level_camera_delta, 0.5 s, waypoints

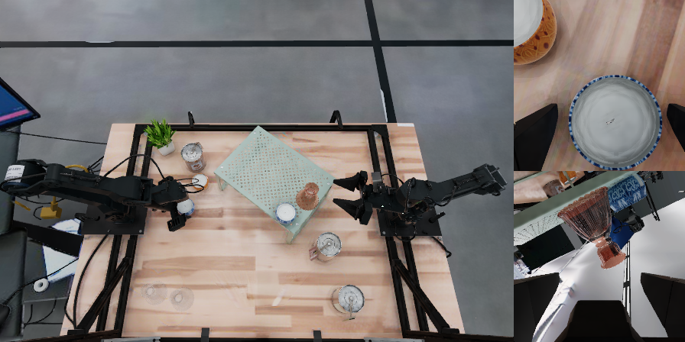R 228 828 325, -98 2 21, -20 -47 -86, 80. L -250 1028 349, 44 89 16, 33 1 -95, 79. Camera 1056, 0 90 43, 100 0 0

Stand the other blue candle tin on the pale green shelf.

R500500500 L502503500500500500443
